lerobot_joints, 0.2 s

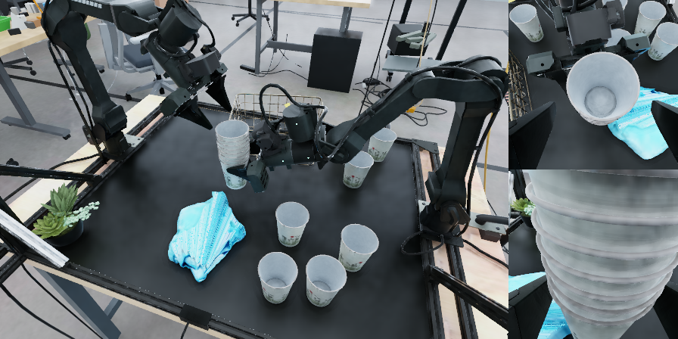R joints 7 102 47 35 0 0, -56 29 142, -11 94 -33, 99 12 1, 72. L joints -7 81 76 -43 -1 -1, -50 71 254, -8 -67 -74, -99 12 1, 79. Camera -550 -184 593, 70 24 -67, 32 -95 0
{"right_j1.pos": 7.2, "right_j2.pos": 102.0, "right_j3.pos": 47.1, "right_j4.pos": 35.4, "right_j5.pos": 0.2, "right_j6.pos": -0.4, "right_grip.pos": 90, "left_j1.pos": -7.2, "left_j2.pos": 81.0, "left_j3.pos": 76.4, "left_j4.pos": -42.6, "left_j5.pos": -0.7, "left_j6.pos": -0.8, "left_grip.pos": 99}

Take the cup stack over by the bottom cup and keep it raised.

{"right_j1.pos": 7.2, "right_j2.pos": 102.0, "right_j3.pos": 47.1, "right_j4.pos": 35.4, "right_j5.pos": 0.2, "right_j6.pos": -0.4, "right_grip.pos": 87, "left_j1.pos": -7.2, "left_j2.pos": 65.6, "left_j3.pos": 52.0, "left_j4.pos": -22.4, "left_j5.pos": -0.4, "left_j6.pos": -0.4, "left_grip.pos": 100}
